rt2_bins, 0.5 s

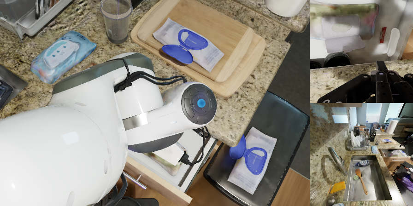R 369 -267 109, 40 14 -91, 43 84 33, 0. Camera 4 -198 846, 47 -9 -88, -4 -100 8

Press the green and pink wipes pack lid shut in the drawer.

0 147 99 85 128 128 128 254
